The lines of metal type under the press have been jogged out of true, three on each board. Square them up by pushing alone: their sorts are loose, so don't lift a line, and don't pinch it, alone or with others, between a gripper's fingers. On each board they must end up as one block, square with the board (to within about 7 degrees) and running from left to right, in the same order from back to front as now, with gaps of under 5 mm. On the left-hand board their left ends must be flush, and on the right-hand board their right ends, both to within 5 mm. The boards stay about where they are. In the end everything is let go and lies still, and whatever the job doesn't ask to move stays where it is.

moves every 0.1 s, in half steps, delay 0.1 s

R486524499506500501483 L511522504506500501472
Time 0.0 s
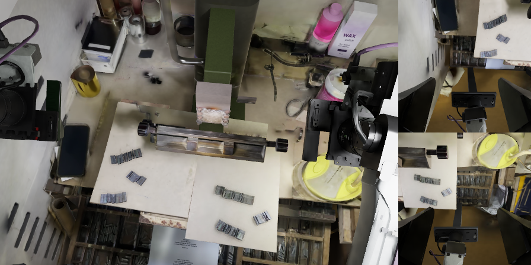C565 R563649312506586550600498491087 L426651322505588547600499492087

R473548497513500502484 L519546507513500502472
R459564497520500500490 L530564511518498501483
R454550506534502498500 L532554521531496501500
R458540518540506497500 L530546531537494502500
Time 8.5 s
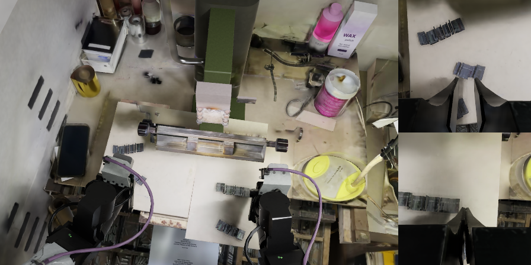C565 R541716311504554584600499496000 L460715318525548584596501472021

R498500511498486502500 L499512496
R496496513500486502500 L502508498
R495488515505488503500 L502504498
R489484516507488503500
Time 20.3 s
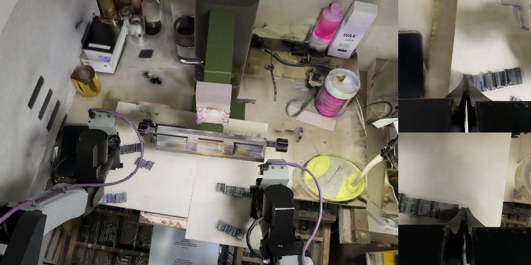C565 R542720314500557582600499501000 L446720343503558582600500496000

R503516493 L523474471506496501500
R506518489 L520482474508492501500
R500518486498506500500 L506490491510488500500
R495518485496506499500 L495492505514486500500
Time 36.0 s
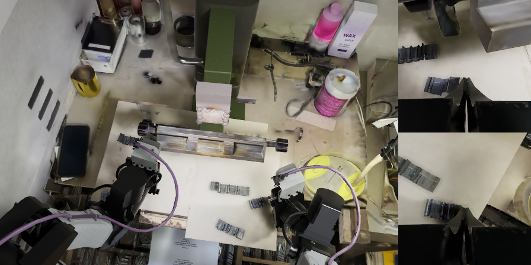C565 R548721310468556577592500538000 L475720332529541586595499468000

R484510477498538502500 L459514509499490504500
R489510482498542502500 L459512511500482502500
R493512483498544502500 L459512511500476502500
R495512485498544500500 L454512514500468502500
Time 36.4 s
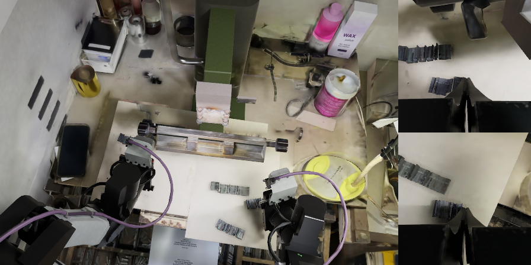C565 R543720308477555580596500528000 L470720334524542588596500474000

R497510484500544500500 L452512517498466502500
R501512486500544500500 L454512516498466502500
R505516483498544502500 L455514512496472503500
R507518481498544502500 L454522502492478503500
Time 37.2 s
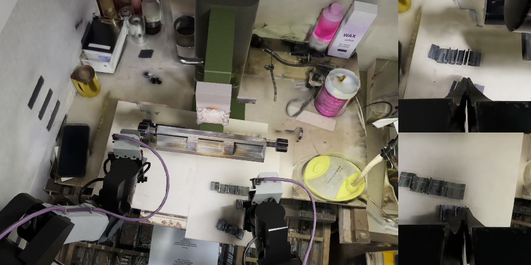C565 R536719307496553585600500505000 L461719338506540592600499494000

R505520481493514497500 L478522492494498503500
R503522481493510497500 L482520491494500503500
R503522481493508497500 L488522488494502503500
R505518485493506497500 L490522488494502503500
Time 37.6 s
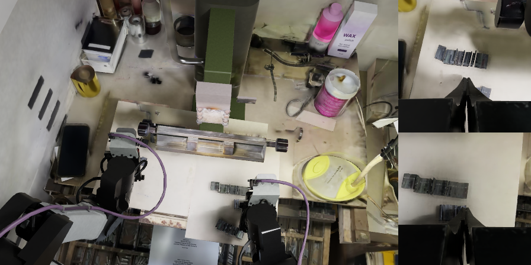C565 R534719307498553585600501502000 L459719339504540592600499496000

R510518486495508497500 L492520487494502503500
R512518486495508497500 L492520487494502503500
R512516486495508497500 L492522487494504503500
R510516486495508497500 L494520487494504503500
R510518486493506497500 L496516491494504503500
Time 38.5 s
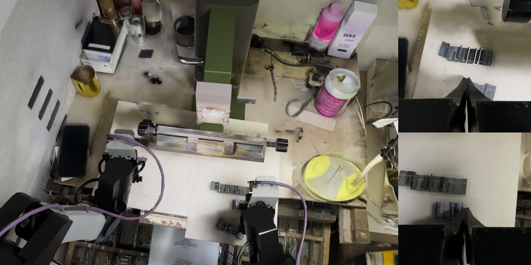C565 R535720306501554584600500499000 L458720338503541591600500496000

R503510493 L499510494
R501510494 L499510494
R501508494 L499510494
R501506496 L499510494
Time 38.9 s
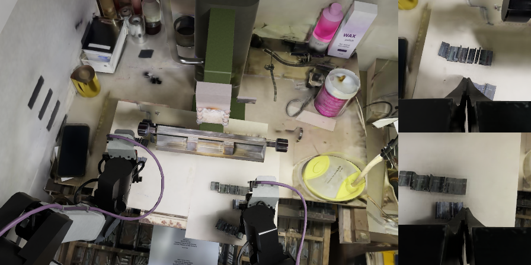C565 R535720306501554584600500498000 L458720338504540591600500496000

R501506496 L499510494
R501508496 L499510494
R501506496 L499510494
R501504496 L499510494
R501504496 L499510494
R501506496 L499510496
R501508496 L499508496
R501506496 L499508496
R501504496 L499508494
R502504498 L499508494
R501506496 L499508496
R501504496 L499506496
R499504496 L499506496
R500504498 L499506496
R500504498 L499506496
L499506496
L499506496
L499506496
L499506496
L499506496
L499506496
R508496499 L499496496
R516492497 L499488496
R515468495 L503480495
R517450493 L504472497
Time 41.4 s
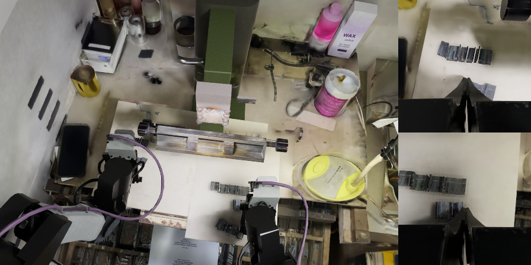C565 R536720305501554584600500498000 L458720338504542591600500495000

R493448481502504500540 L508464501
R466440482513508502540 L511454506506496499500
R447438479521516504537 L521446504508498499500
R451438478526530508510 L527438505511502496500
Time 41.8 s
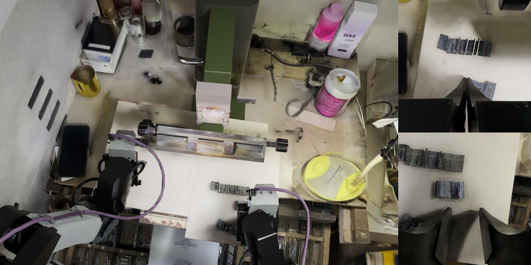C565 R536721298502561579600495501038 L458720335505546589600502493000

R463434486530542511506 L541436501515508493500
R472436491533546514500 L553436499519514491500
R475438496533548516500 L559440502520518488500
R471442497534544518500 L558446506524518488500
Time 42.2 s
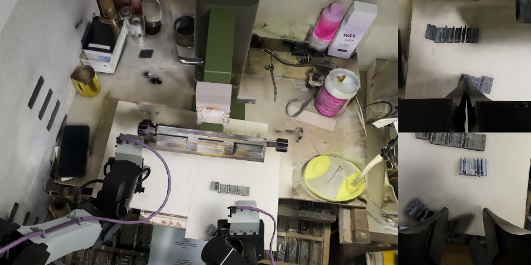C565 R527720289508559580599490498048 L462720330510552585599505485000

R465446500532540523500 L543452515524510486500
R464452500531534525500 L534458518524506488500
R467454508529528527500 L528460521524504488500
R467462510527524526500 L524460522522502488500
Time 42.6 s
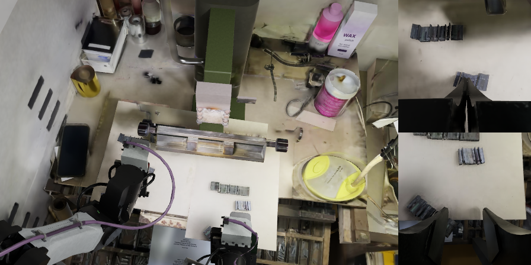C565 R525719284520555581598486485048 L466720328515551585598504480000

R465470510523518526500 L522462520520502488500
R461474511522514522500 L520462521519500491500
R459476509520512523500 L520464521519500491500
R459478509516508523500 L518464519519500491500
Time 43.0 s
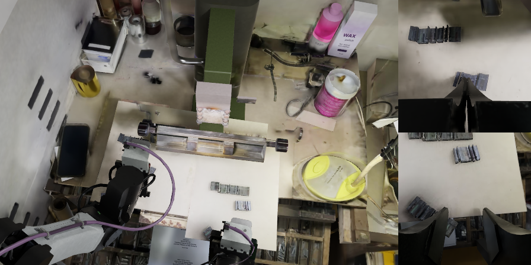C565 R525719283526551582597488477048 L467720329516550585598503479000

R461482511514506522500 L518466519519500491500
R462484513512504522500 L516468520519500491500
R464488513512502520500 L516470520517500491500
R464490513509500519500 L515472518517500491500
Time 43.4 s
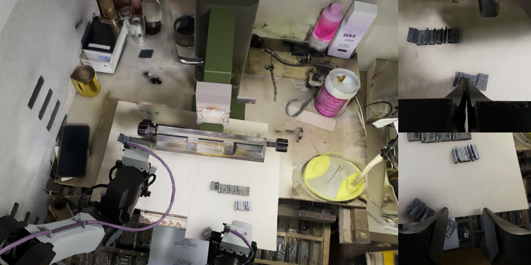C565 R525719283527549583596490474048 L467720329517548586598503479000

R461490511509500519500 L513472516515500493500
R461488511509500519500 L513472514515500493500
R461488511509500519500 L513472514513500494500
R461488511510500521500 L513472514515500493500
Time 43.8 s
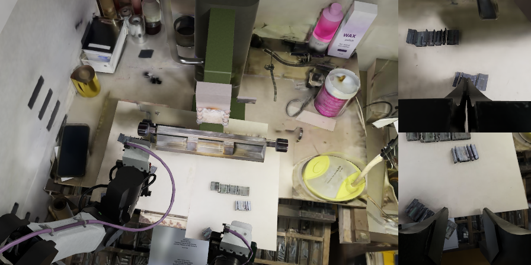C565 R525719283528549583596490474048 L467720329517548586598502479000

R462486513510500521500 L513472514513500494500
R464486513509500519500 L513472514513500494500
R470486512509500517500 L511472514513498494500
R475486509508500513500 L509474515513498494500
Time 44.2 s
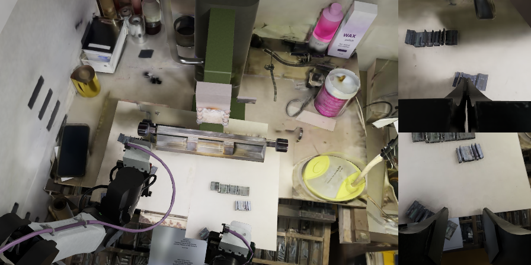C565 R523719283526549583596493474048 L468720329518547586598502478000

R485490507505500507500 L505474515511496494500
R495492505 L503474516511496494500
R501494504 L503476516509498494500
R505496503 L505476515509498494500
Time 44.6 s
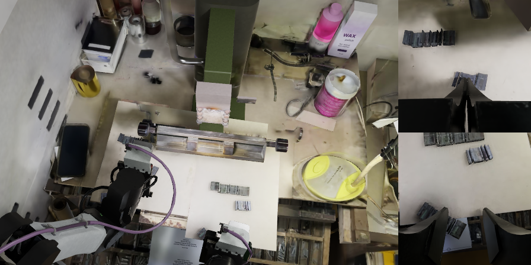C565 R520718284523548584597500474048 L469720329519546587597502477000

R504498501 L502476514509498494500
R504498501 L502478514509498494500
L502482512508498497500
L501486508
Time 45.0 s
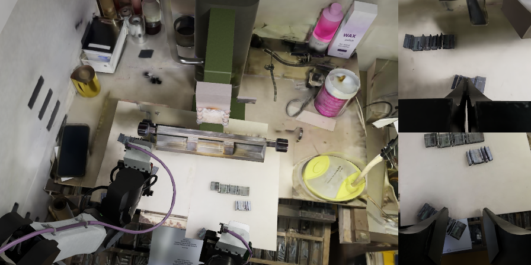C565 R520718284523548585597500474048 L469718330520544588597501478000

L499490506
L497492505
L499494504
L500494502
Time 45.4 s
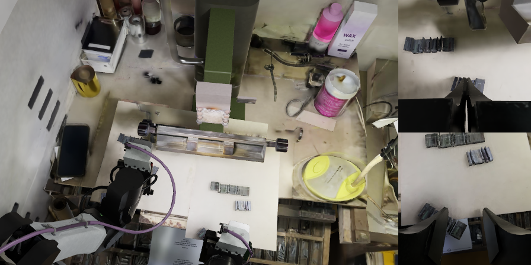C565 R520718284523548585597500474048 L470718330520543588597501477000

L500494502
L499494504
L498494502
L500496502
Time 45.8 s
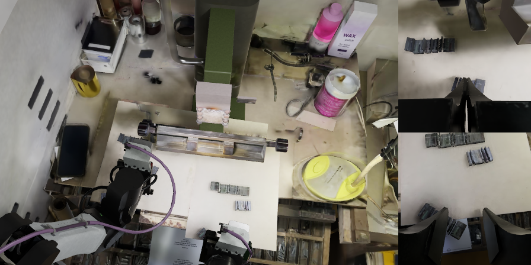C565 R520718284523548585597500474048 L470717330520543588597501478000

hold
hold
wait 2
R502486500 L502498500
R502472500 L504494497
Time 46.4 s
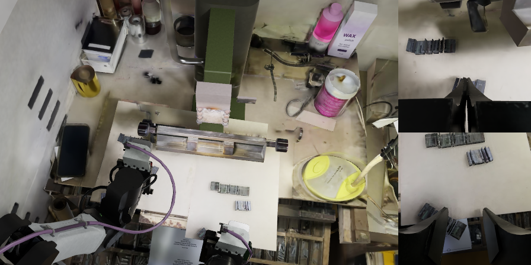C565 R520717284522548585597500474048 L469717331519542589598501478000

R502462500 L506492497498502500500
R504458499 L509490494
R501468492499496492460 L510496488492504503500
R495478485498492490460 L511504482491504504500
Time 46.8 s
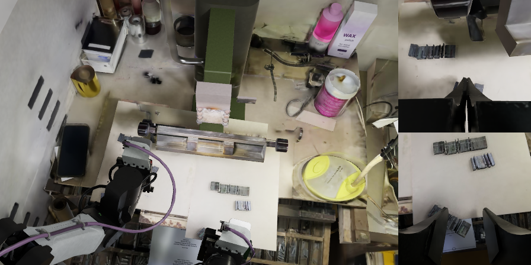C565 R518712285521548585597503474040 L470714331520540590598500478000

R488490478498486490467 L512508477489506504500
R479496473497484494492 L512512476487506504500
R475500474497482494500 L513514473487506504500
R473502472495484497500 L515514473487506504500
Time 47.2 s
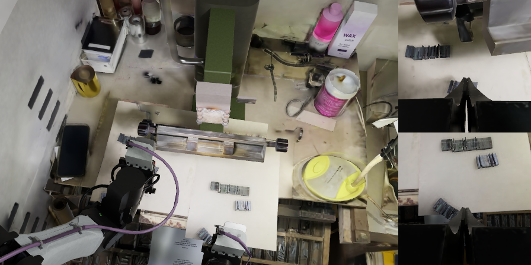C565 R516710282516548587598501482000 L472712330522541589597501475000

R470504471495482497500 L515518473487506504500
R470506471493482497500 L514518475487504504500
R482508477493488495500 L509516480488502502500
R484514480493492495500 L507516482490502502500
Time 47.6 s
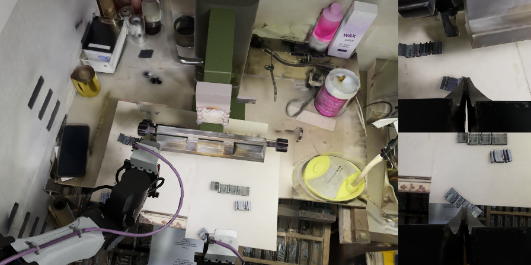C565 R511710279507548588600501491000 L475712327525544586596501472000

R486520478493492495500 L505516485490502502500
R484522478493492495500 L507516484490502502500
R487522482492494499500 L507518484490502502500
R491524485492498501500 L509518484490502502500
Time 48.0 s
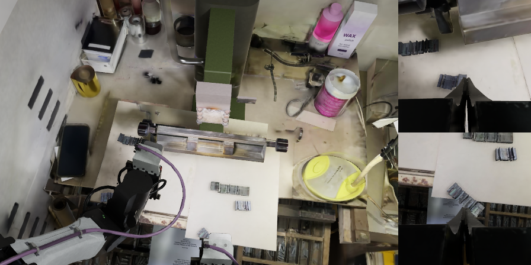C565 R510711277505547588600498496000 L476713326526545586595502470000

R492526487492500503500 L507522484490502502500
R494530487492500501500 L505526485492500501500
R496534487492500501500 L502528487492500501500
R498536488492500501500 L500532488492500501500
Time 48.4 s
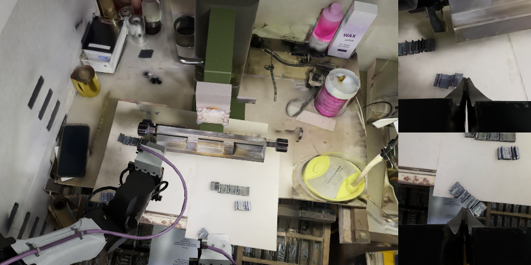C565 R509711277504548588600499496000 L477713325527545585595502469000

R500532488492500501500 L500530490492498501500
R500528488492500501500 L500526490492498499500
R500526488492500499500 L500524490494500499500
R500526488492500499500 L498522490494500499500
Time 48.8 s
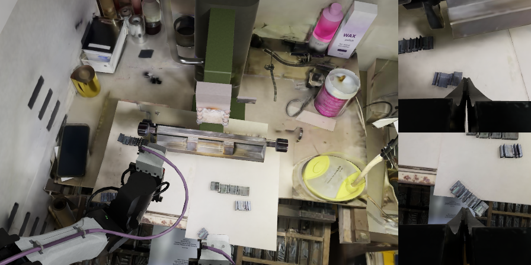C565 R508712277504548588600500496000 L477714325526546585595502469000

R502524487492500499500 L498522490494500499500
R502524487492500499500 L498522490492500501500
R502520489494500499500 L498522490494500501500
R501514494 L498516490
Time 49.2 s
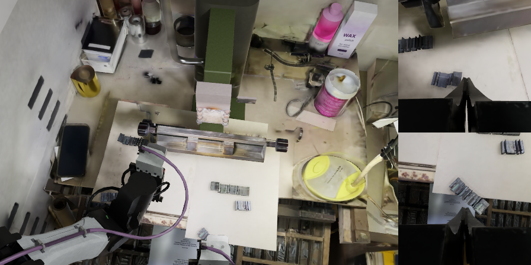C565 R508714276504549587600499496000 L477715325526546585595501470000

R499506496 L499512492
L499508494
L499504496
hold
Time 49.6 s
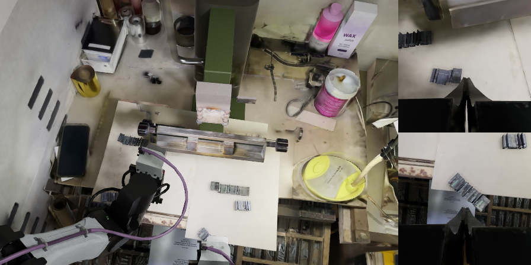C565 R508716275504551586600500496000 L477717324526548584595501470000

hold
hold
hold
R493500497500498500540 L508506511
R486500492500498500540 L512512520498502500500
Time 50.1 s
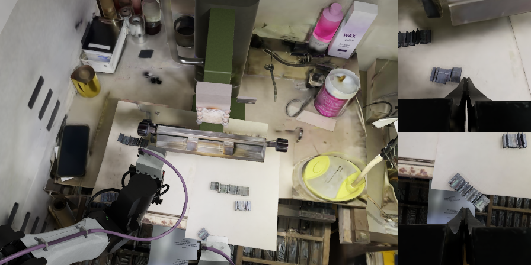C565 R508716275504551586600499496005 L477717324526548584595501470000

R480502489500500500535 L511518518
R473502487500502502508 L512506520
R476502490501502504505 L514498520505502495500
R485504495 L509502515
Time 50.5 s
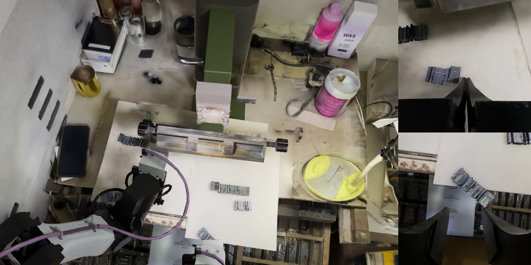C565 R506718274504550586600498497045 L478721325526550583595502470000

R494508499 L506506511
R494512501 L501510508
R494516501 L501510504
R496518501 L498510502
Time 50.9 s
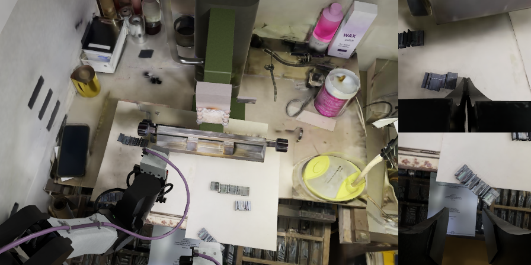C565 R505719273504550586600498497046 L479721326527547584595500470000

R500518500 L491510504
R500514500 L483510505
R498508500 L472508511496490503500
R498504500 L462508515496480503500
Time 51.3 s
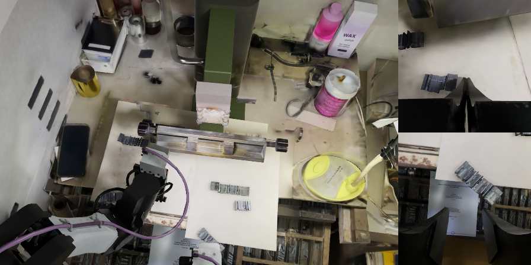C565 R505721273504550586600499497046 L479721327527546584595499470000

R503504504 L458508518497474505500
R506502509 L451508521497468505500
R508502513 L447508522497464505500
R509500515 L447508522497464507500
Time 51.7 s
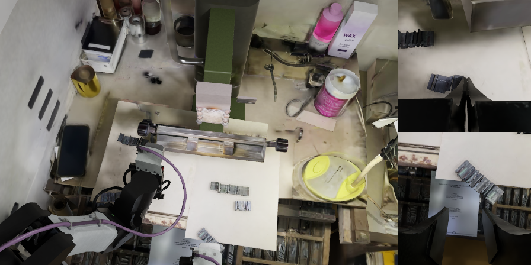C565 R505722273503550586600499497046 L476721328521546586597498477000

R509496517 L449510519495468507500
R509492517500504502500 L450510515494472509500
R507492517 L448510513492480510500
R509494517500506502500 L449512511492488510500
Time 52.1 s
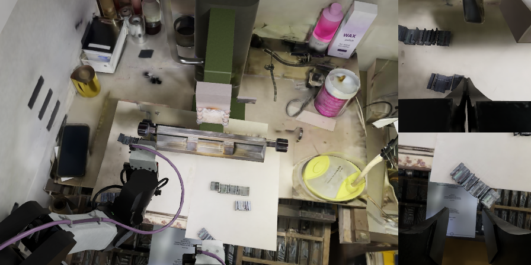C565 R507723275504551586600499496046 L472721330512545588599497488000

R509494519500506502500 L445512510492492510500
R511492518500506502500 L448512505492496510500
R511492518500506502500 L453510500492500510500
R511492518502506500500 L455510496492502510500
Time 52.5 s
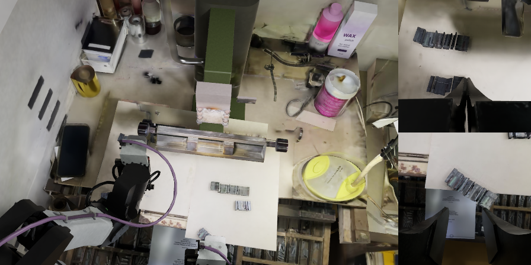C565 R508723277507551586600499493046 L466721333507546589600497494000

R509494519502506500500 L457508498494502509500
R509494519 L461508497494502509500
R509494519502504500500 L467506496493502507500
R507494517502504502500 L471506495493502507500
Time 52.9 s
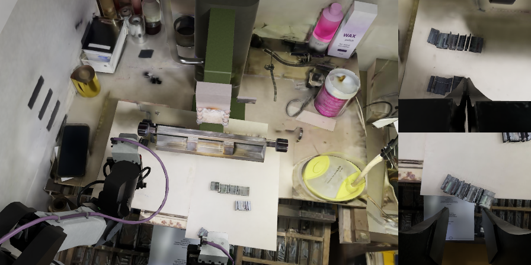C565 R510723279510551585599498490046 L461721334505546589600498495000

R502492514 L477506494495502507500
R502492510 L481506493495502507500
R501492506 L492502491495502507500
R500492502 L500496490495502507500
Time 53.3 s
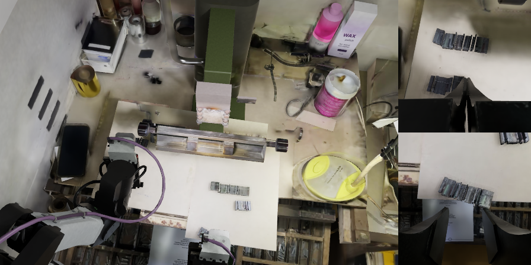C565 R510723280510551585599498489046 L459721334505546588600498495000

R501488504 L504486491495502507500
R501484504 L503476491495500507500
R501484504 L502474498497498505500
R503484504 L498470500499496504500
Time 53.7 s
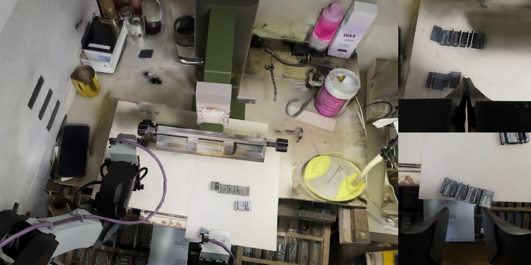C565 R510723280510551585599499489046 L460720332506548588600499493000

R505484503502504498500 L496472503499496504500
R505482503 L496470501
R503482504 L496468503
R498482502 L498474498
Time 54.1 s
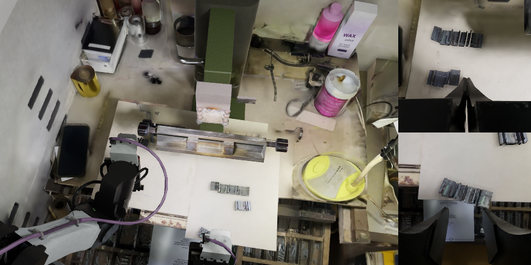C565 R511722280510551585599499489046 L460718331506549587600500493000

R498484502 L497480496
R498484502 L496484499
R499486504 L492486501500494502500
R499486504 L491486504500494502500
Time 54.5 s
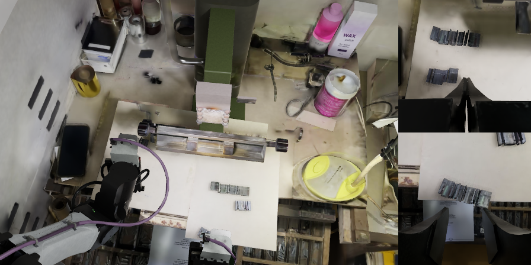C565 R511722280511551585599499488046 L461717330507548587600500492000

R498488502 L492486503
R500490502 L492486503
R500494502 L492486503
R500496502 L495486505
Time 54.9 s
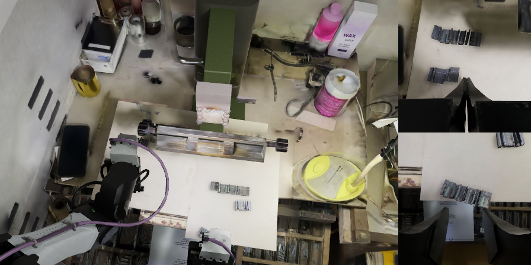C565 R510721280512551585599499487046 L460717330506549587600500493000

L497490507
L499492506
L500496502
hold
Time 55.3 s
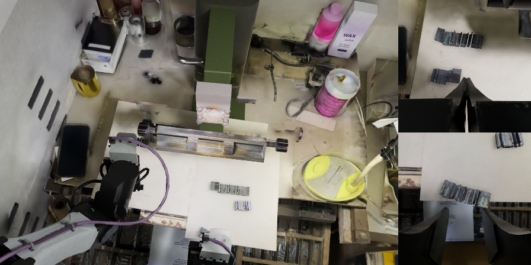C565 R511720280512551585599498487046 L460716330504549587600501495000

hold
hold
hold
R494500503 L498494500502500500521
R490500502 L494490501502500500521
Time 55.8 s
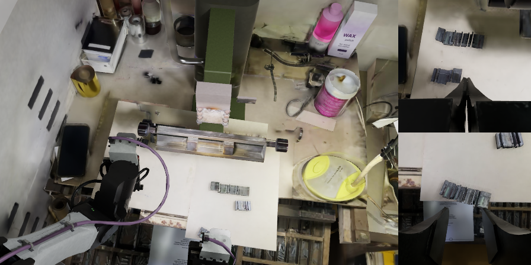C565 R511720280512551585599498487046 L460715330504549587600501495002

R491502506 L489486498502500500516
R496502511 L485488497
R502506514 L478496492500500502500
R500506514 L470504491501500504500
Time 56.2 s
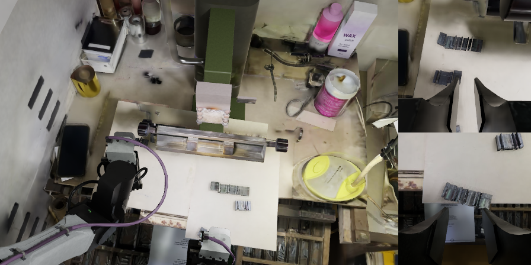C565 R510720281513551585599499486046 L460712331504546589600499496020

R500506514 L467516488
R505508515500494500500 L464528480499504506500
R507510515500494500500 L470534479499506504500
R507512515500494498500 L479530483500508502500
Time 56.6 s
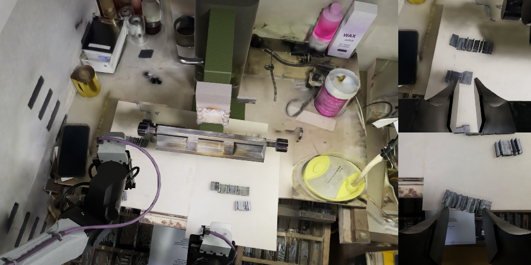C565 R511719283513551585599500485046 L454712330501545589600500499020

R501514516500494498500 L490520492504508501500
R499516518500494498500 L495518495504508499500
R500516522500494500500 L499520494504508499500
R498512525502494502500 L499526494502508500500
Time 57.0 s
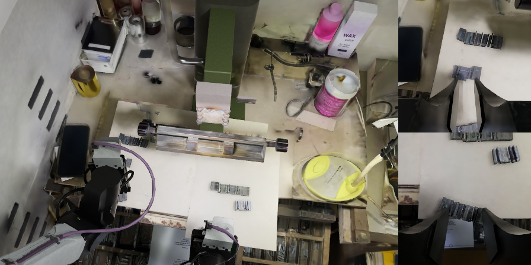C565 R512719286514550586599498485046 L452714329500544590600500500020

R495512527502494502500 L499526494500508502500
R493510530502492502500 L499522494498508502500
R491510530502492502500 L501516494500508502500
R491510530500490502500 L501518492498508502500
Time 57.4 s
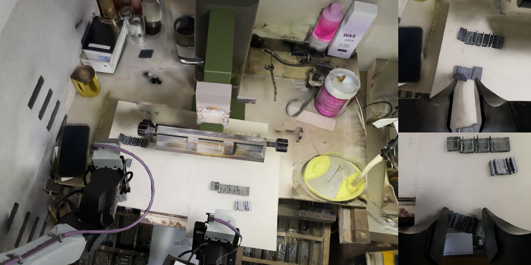C565 R514719291515548587599498484046 L451715329500543590600500500020

R486510525500490502500 L501518492498508502500
R483510519499490504500 L500520490496508503500
R479510510497488507500 L501518492496508501500
R482514501495490507500 L501510496
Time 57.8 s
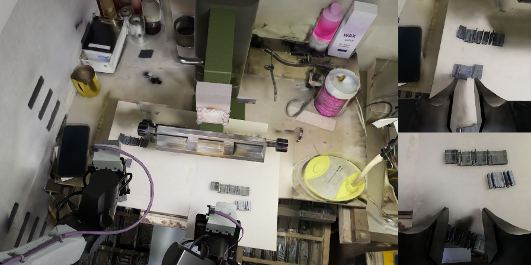C565 R515719295516545588599496484046 L451716328501544590600501498020

R482512489495490507500
R482506479495492507500
R483484473495492507500
R485464470495494507500
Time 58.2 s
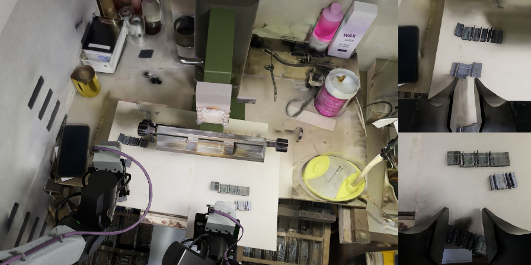C565 R514719295515546588599497485046 L452717328504544590600500496020

R475454484493504507460
R471460495491512504460
R460484505487518498470
R457506508487520496500
